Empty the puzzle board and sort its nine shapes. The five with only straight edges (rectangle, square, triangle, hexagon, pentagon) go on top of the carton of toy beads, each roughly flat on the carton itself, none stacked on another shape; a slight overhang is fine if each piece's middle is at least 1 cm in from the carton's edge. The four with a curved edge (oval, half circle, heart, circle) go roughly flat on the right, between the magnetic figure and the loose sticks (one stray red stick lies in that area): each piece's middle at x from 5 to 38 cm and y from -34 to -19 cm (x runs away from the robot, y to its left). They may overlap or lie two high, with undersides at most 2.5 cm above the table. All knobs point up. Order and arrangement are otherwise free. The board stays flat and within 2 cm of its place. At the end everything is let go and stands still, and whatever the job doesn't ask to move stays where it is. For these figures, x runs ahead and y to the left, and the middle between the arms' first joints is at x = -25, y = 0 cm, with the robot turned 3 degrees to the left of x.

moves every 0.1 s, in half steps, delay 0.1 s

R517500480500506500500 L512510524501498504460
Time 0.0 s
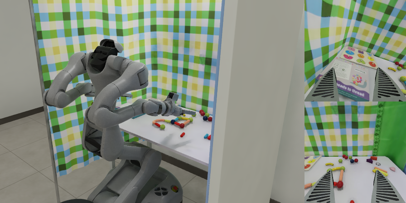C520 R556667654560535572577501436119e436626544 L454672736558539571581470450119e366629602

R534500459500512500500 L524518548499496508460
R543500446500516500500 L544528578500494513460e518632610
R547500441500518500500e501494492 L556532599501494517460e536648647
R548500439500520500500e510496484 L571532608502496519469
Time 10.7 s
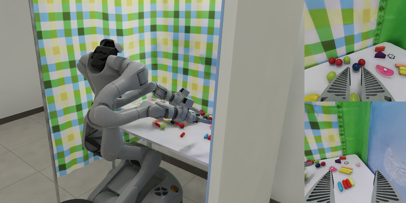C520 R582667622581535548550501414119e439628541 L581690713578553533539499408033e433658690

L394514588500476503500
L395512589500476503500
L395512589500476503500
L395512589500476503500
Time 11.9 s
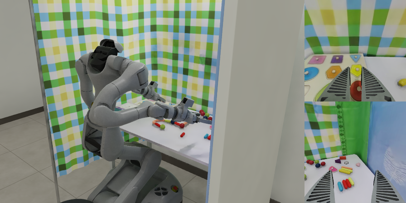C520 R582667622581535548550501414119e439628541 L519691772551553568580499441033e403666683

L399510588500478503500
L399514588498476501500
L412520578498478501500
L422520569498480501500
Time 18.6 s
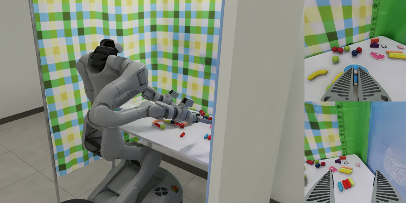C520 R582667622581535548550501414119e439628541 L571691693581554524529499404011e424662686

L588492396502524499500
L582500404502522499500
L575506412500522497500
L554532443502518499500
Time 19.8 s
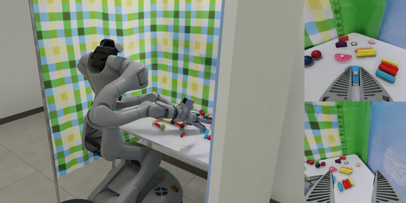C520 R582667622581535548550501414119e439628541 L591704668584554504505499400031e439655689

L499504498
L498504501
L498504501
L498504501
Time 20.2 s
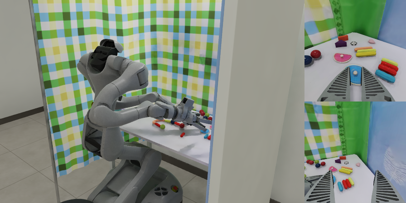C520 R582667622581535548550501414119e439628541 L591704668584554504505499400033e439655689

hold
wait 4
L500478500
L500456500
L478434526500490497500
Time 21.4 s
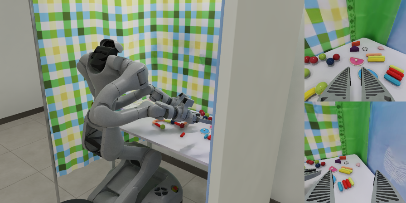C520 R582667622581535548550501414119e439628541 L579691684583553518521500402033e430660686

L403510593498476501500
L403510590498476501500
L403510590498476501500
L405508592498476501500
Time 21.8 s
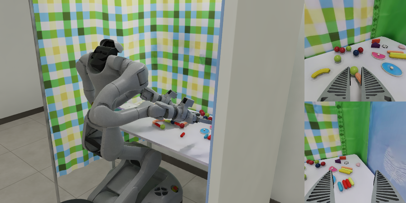C520 R582667622581535548550501414119e439628541 L560691705578553533539500408033e415665684

L405508592498476501500
L405508589498476501500
L405506589498476501500e443506475
L408506589497476500500
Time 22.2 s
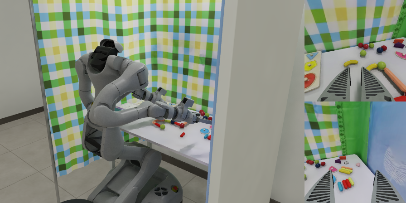C520 R582667622581535548550501414119e439628541 L541691726571553547555500417033e402666681

L407506592498474501500
L409504591500474500500
L411502590499476498500
L412504591499476498500
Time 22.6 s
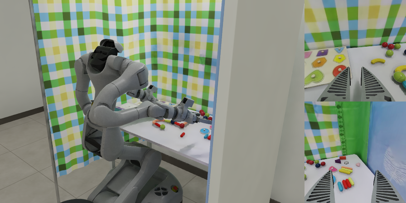C520 R582667622581535548550501414119e439628541 L521692746560554559570500428033e394666677

L413508593499476498500
L423512582499478498500
L432516572499480498500
L451514554499486498500
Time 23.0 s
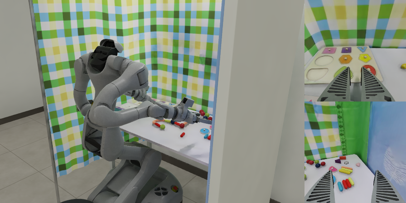C520 R582667622581535548550501414119e439628541 L504694765549554568581501441033e389666675

L467512538499490498500
L486504517
L498500504
hold
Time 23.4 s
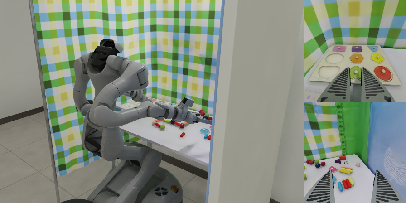C520 R582667622581535548550501414119e439628541 L499696769546554570583501445033e387666675

L503496500
L503496500
L503496500
hold
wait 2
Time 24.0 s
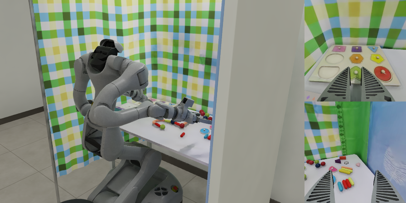C520 R582667622581535548550501414119e439628541 L499696769546554570583500445033e387665676

L510520512
L518538524
L511538522
L504528515
L501518507
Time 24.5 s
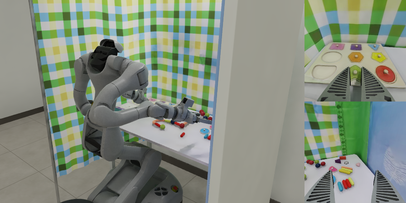C520 R582667622581535548550501414119e439628541 L502703772547554570583499445033e388665677

L498510504
L497504503501500502487
L498504501501500502487
L498504501501500502493
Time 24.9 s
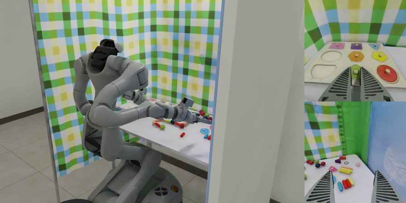C520 R582667622581535548550501414119e439628541 L502704773547554570583499445019e387665677

L498504501
L497504500
hold
L497502500500500500490
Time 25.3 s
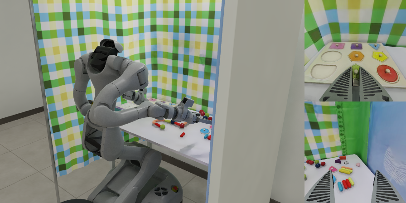C520 R582667622581535548550501414119e439628541 L502704773547554570583499445019e387665677

L497502500500500500490
L499502498
hold
hold
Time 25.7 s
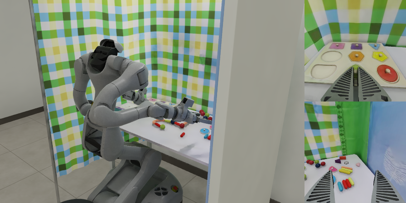C520 R582667622581535548550501414119e439628541 L502704773547553570583499445011e387665677

hold
L500496503
L501490502
L501466502
L503442503
L504430502
L506430501
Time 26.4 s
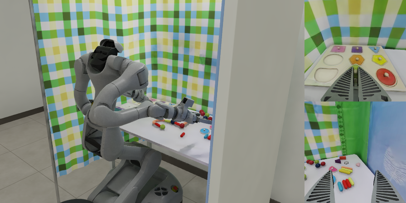C520 R582667622581535548550501414119e439628541 L501696773546554570583500445011e389665678

L506456501
L506480501
L504494499
L503494500
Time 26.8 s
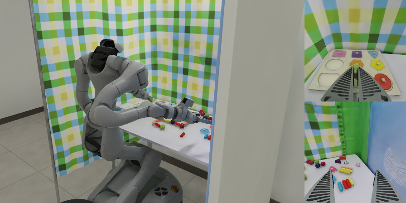C520 R582667622581535548550501414119e439628541 L502691773547554570583500445011e392666679

L502494499
L502496499
hold
hold
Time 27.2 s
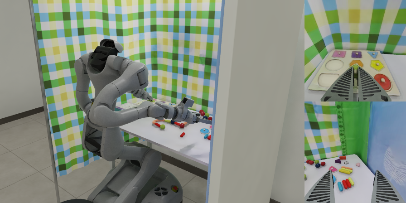C520 R582667622581535548550501414119e439628541 L502690773547554570583499445011e392666679

hold
L522498479500506500500
L544498459500512500500
L570500434500518500500
L584500420500522500500
L589500416501524502500
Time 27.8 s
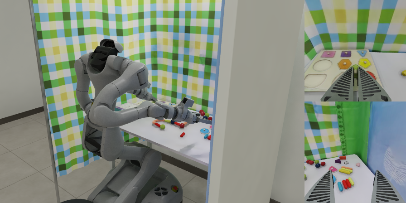C520 R582667622581535548550501414119e439628541 L516690760555554564576498435011e395666680

L592500416501524502500
L592500416501524502500
L593498415503524500500
L593498415503526500500e541492528
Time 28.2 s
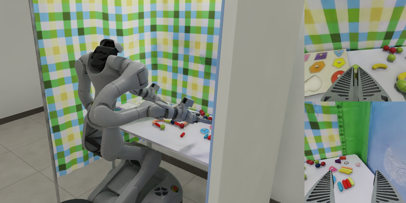C520 R582667622581535548550501414119e439628541 L535691740565554553563499422011e402666683

L596496418502524499500e545490530
L597494417500524497500
L599494416499524498500
L600492414500524500500
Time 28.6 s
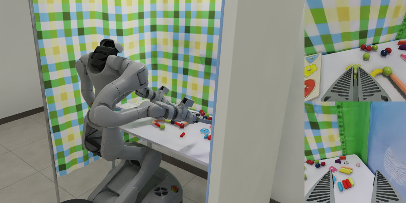C520 R582667622581535548550501414119e439628541 L554691722574554540548499412011e413664687

L601492412502526499500
L598492414502526499500
L597492420500524497500
L592500426500522497500
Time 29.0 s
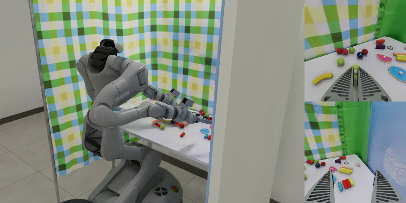C520 R582667622581535548550501414119e439628541 L574691702580555525530499405011e425660691

L584510436503520497500
L558532460503516497500
L535550479502512499500
L513554497
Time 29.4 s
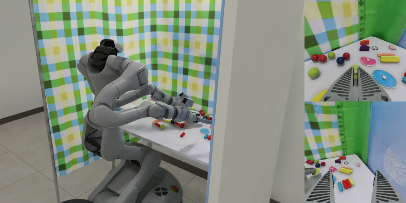C520 R582667622581535548550501414119e439628541 L586698691583554515518499402011e433656693

L504546505
L501528507
L498516504
L498508501502500499524
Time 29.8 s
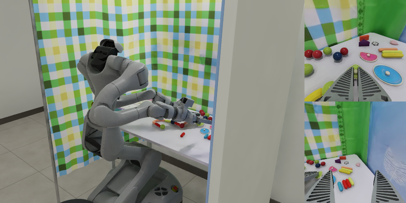C520 R582667622581535548550501414119e439628541 L587704692583554515518499402011e433656694

L500506500500500500524
L500506500500500500514
L499504498
hold
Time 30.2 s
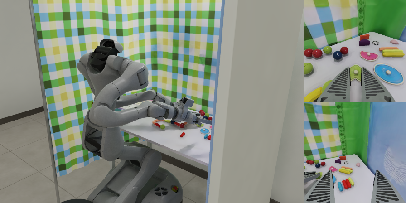C520 R582667622581535548550501414119e439628541 L586705692583554515518499402033e433656694

hold
hold
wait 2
L500478500
L500456500
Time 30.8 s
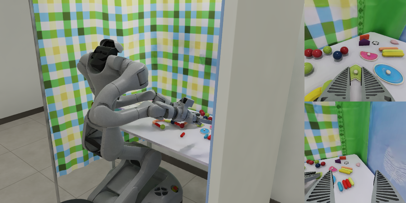C520 R582667622581535548550501414119e439628541 L586703691583554515518500402033e433656694

L475442526500492500500
L450432546500484500500
L420464566498478501500
L405496576497478503500
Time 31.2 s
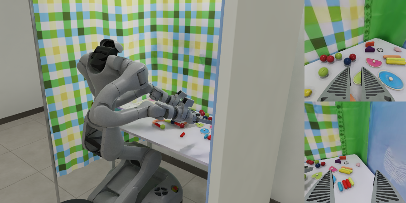C520 R582667622581535548550501414119e439628541 L578690702582552524528500404033e427658693

L397514583498478504500
L397514585500478503500
L395514584500478503500
L395514584498478504500
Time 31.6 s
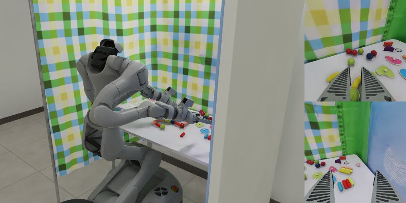C520 R582667622581535548550501414119e439628541 L558690721577552537544500410033e413662690

L397514583498478504500
L400512583498478501500
L399516581498480501500
L400518583498478501500
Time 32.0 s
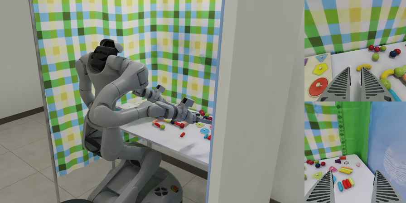C520 R582667622581535548550501414119e439628541 L538691740569553549558500419033e401664688

L412520573498480501500e452502480
L423522564498482501500
L443520550498488501500
L458516537500490500500
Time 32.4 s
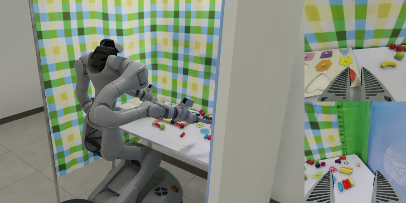C520 R582667622581535548550501414119e439628541 L522695755562554557568500427033e392664685

L478510518
L491506505
L497502503
L497502503
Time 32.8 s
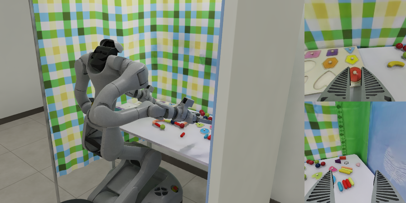C520 R582667622581535548550501414119e439628541 L520696756561553558570499428033e390664684

L497502503
L497500503
L498500504
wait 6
L509520511
L521540522
L518538516
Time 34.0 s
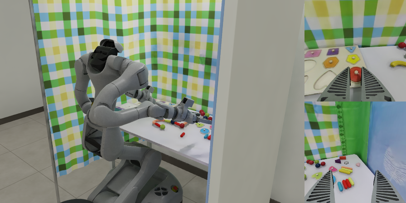C520 R582667622581535548550501414119e439628541 L521700759560554559570500429033e390663685

L510528510
L506516501
L504508499
L505504496500502500486
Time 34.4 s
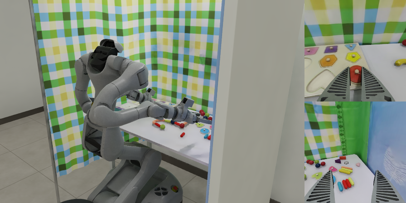C520 R582667622581535548550501414119e439628541 L522704761560554559570500429033e391663686

L503502495500502500486
L503502495500502500494
L502502496
L503502495
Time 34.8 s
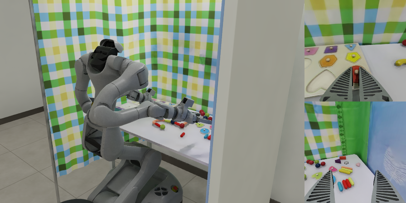C520 R582667622581535548550501414119e439628541 L522704761560554559570500428018e391663686

L502502496
L502502496500500500490
L500502497500500500490
hold
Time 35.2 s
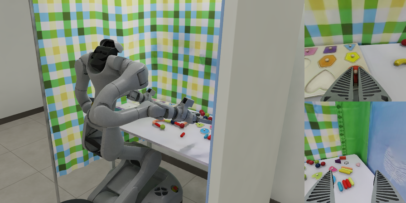C520 R582667622581535548550501414119e439628541 L522704760561553559570500428011e391663686

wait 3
L500496503
L503490503
L501464502
L501440502
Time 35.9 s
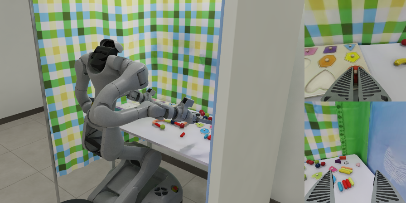C520 R582667622581535548550501414119e439628541 L522702760560554559570500428011e392663686

L506430501
L507430499
L506454498
L506480498
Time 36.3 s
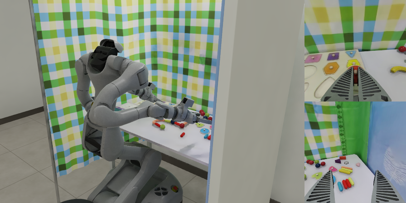C520 R582667622581535548550501414119e439628541 L522691760560554559570500428011e394663687

L504494499
L503494500
L502496499
L503496497
L502496499
hold
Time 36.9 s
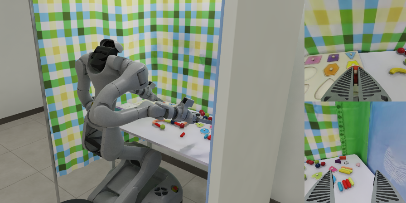C520 R582667622581535548550501414119e439628541 L522690760561554559570500428011e395664687

hold
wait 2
L515500472500506500500
L532500442500512500500
L551502408498520501500
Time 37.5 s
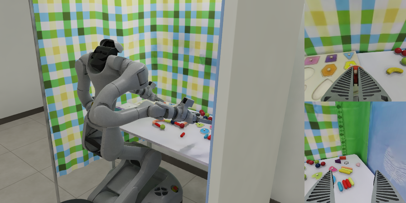C520 R582667622581535548550501414119e439628541 L526690754563553556567499425011e396664687

L560502388498524501500
L568500379500526500500
L568498379502526499500
L568496381502526499500
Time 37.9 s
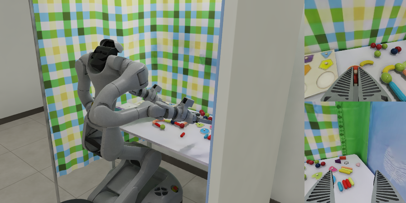C520 R582667622581535548550501414119e439628541 L539691729572554543551499414011e400664687

L569494383502526499500
L571494385502526499500
L571496385502526499500
L572496383500526500500
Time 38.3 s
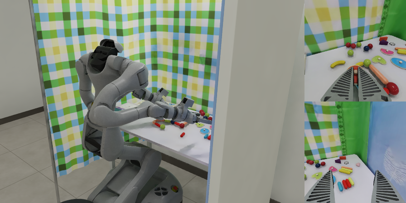C520 R582667622581535548550501414119e439628541 L553691703579554528534499406011e408664687

L572494383500526500500
L567502390502524499500e558488514
L564510398502522499500
L548532432500518497500
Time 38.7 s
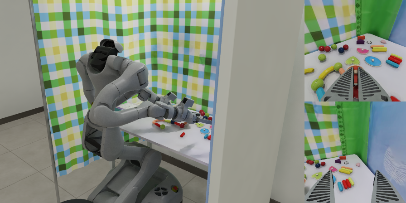C520 R582667622581535548550501414119e439628541 L566693678583555513516500401011e417663689

L532552458500516497500
L514558491502508499500
L505548506
L502530506
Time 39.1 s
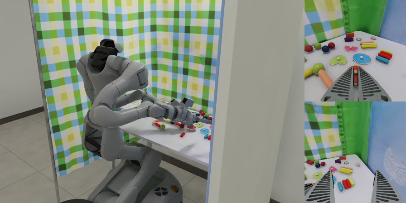C520 R582667622581535548550501414119e439628541 L571702673584554507509499400011e420661692

L500516503
L501506502502500499524
L501504502502500499524
L500504500500500500514
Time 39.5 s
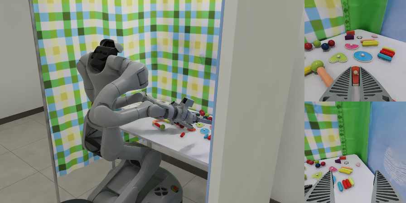C520 R582667622581535548550501414119e439628541 L571704673584554507509499400031e419661692

hold
hold
hold
hold
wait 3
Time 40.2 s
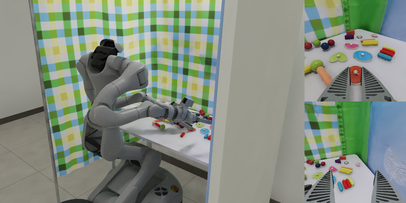C520 R582667622581535548550501414119e439628541 L571705673584554507509499400032e419661692

hold
L500478500
L500456500
L487440529500490500500
L474430560500482500500
L458460584498480501500
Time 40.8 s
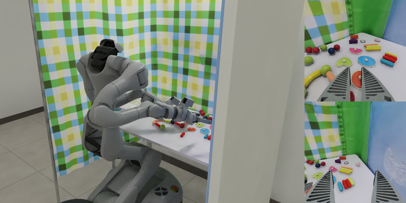C520 R582667622581535548550501414119e439628541 L568693681584553514516500401032e418662691

L451488600498478501500
L442506612500476503500
L441508611500478503500
L442510612500478503500
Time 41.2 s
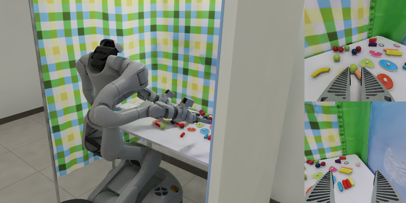C520 R582667622581535548550501414119e439628541 L559691705580553528533499406032e411663691

L444510614500478503500
L445508613498476501500
L447504614498476501500
L448504613498478501500
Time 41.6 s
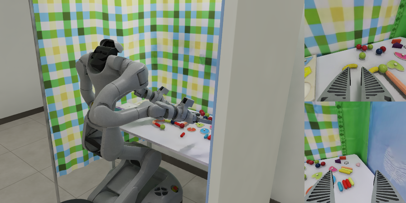C520 R582667622581535548550501414119e439628541 L548691730574553541549499413032e405662692

L447506614500478500500
L447510614500476500500
L449512615498476501500
L456516604498478501500
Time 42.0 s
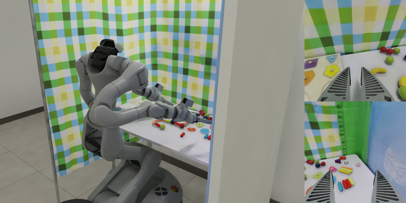C520 R582667622581535548550501414119e439628541 L536693755565554553563500423032e401662693

L464514592499482498500
L474510569499486498500
L481508552500490500500
L492502528
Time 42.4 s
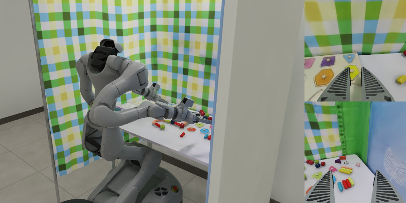C520 R582667622581535548550501414119e439628541 L530696770559554559571499430032e401661695

L496496511
L500496503
L500496503
L501496502
L501496502
L501496502
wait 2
